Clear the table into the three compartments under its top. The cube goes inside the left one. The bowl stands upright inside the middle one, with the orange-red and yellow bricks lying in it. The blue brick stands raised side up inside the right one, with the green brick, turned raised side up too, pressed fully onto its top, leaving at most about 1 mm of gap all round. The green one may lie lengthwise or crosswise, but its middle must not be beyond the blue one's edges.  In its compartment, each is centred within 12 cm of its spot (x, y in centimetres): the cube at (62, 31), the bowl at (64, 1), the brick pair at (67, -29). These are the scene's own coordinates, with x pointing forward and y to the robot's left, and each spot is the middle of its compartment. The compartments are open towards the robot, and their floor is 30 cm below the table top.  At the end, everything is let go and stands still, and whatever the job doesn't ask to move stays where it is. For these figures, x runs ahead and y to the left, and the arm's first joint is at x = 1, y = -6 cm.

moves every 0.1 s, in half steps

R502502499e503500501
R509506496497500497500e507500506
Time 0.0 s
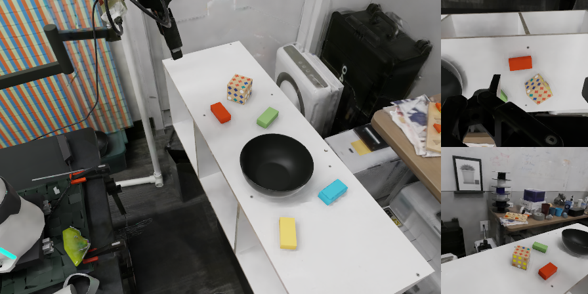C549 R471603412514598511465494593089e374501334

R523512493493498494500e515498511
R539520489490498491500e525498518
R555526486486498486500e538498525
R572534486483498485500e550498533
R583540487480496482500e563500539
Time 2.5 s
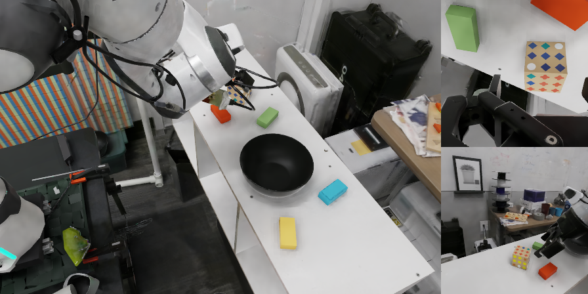C549 R508645433537582544416509554089e443528328

R504484531533484502500e545566436
R504480524530486501500e539560441
R506478519528488499500e531554449
R505478513523490499500e523546456
R506480510519494499500e518538465
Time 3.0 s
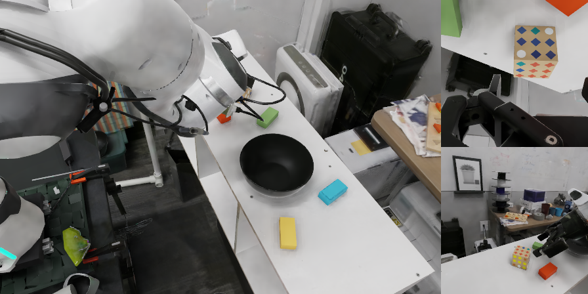C549 R507644436533574559411502546089e448537319

R507484508515496500500e512526476
R507486506511498500500e507516484
R508486503506500500500
R507486501
R506486500
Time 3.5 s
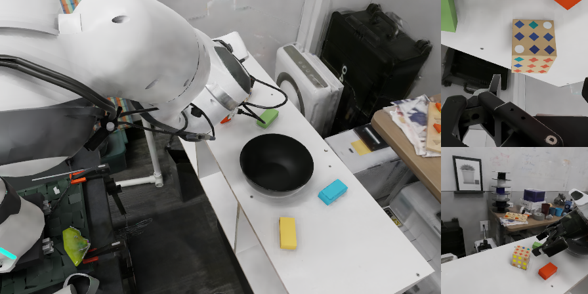C549 R507643437532571562411500545089e450540317

R506490498
R505494496
R502498495
hold
hold
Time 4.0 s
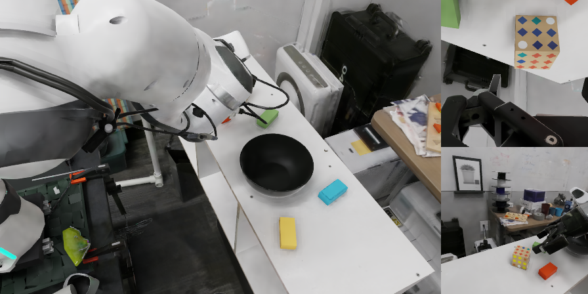C549 R508641437532571563411500546089e450540316

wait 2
R505522511
R510542524
R516560534
R522570543
R522570543
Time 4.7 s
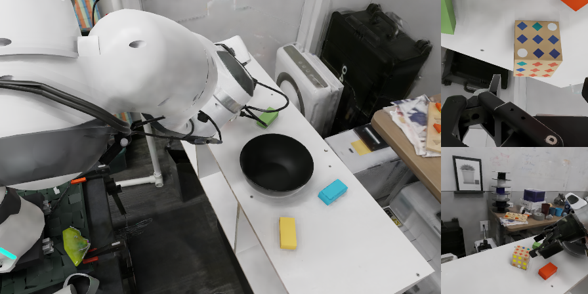C549 R509647439532570563411500545089e453545317

R520564539
R519552531
R519544525
R516538519
R516536517
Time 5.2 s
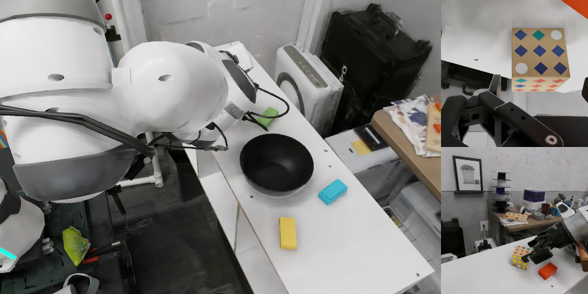C549 R511653444532570564411498546089e457553318

R513534516
R511536515
R511536515
R510534513
R508528510
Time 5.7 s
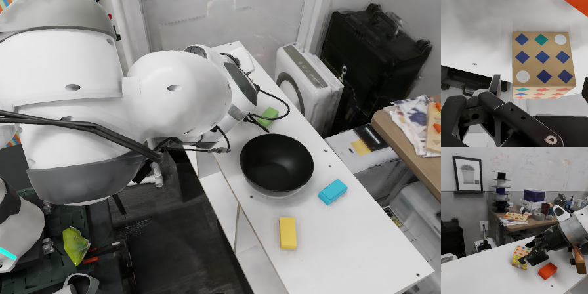C549 R512656446532570564411498546089e458557320

R507524508
R507522506495498498500
R506520504495496498500
R504520505495496498500
R502516506
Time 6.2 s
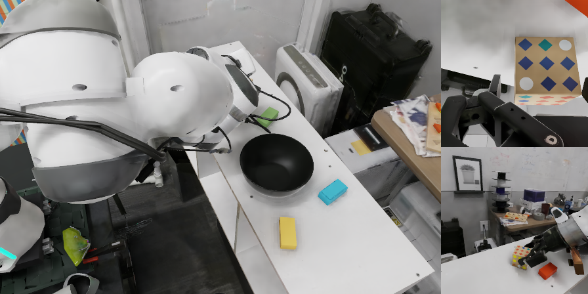C549 R513658446532570564411499545089e459558321

R500508504
R499504503
hold
hold
hold
